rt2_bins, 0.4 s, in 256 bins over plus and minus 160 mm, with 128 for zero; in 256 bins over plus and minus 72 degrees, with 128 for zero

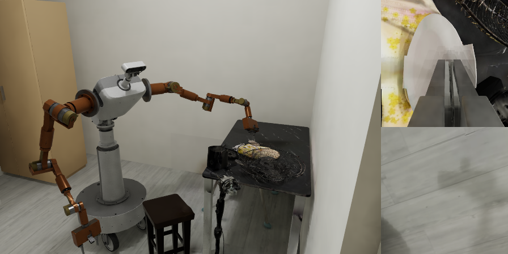R 392 -428 -340, 12 0 -99, 1 -100 0, 84. L 818 702 116, 49 -40 -77, -6 -90 43, 0. Base. Camera 1728 -1076 920, -61 71 -34, 76 65 0

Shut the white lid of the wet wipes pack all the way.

0 128 128 128 128 128 128 0 128 118 121 128 128 128 255 128 128 128
